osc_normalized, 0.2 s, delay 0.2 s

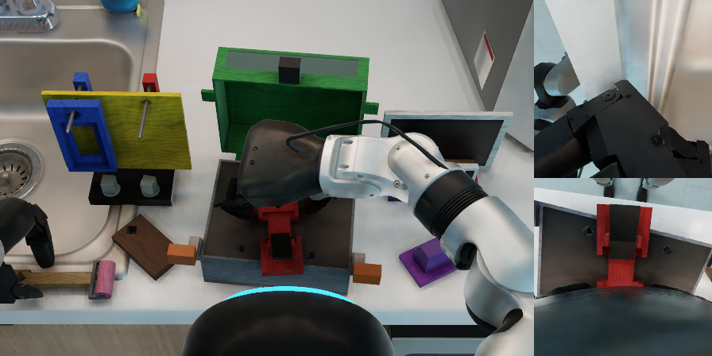R 349 17 67, -1 0 -100, -15 99 0, 53, tips -43 49 123, -42 111 117, -61 44 48. L 289 280 13, -16 -47 -87, 99 -6 -15, 33, tips 39 67 123, 41 107 117, 60 45 48. Camera -114 -2 757, 59 3 -81, 4 -100 -2

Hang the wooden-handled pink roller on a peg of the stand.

[0.000, 0.000, 0.000, 0.000, 0.000, 0.000, -0.24, 0.000, 0.000, 0.000, 0.000, 0.000, 0.000, 0.000, 0.000, 0.000, -0.001, -0.002, -0.004, 0.000, 0.000, 0.000, 1.00, -0.006, 0.030, -0.008, -0.009, -0.024, -0.006, 0.000, 0.000, 0.000]
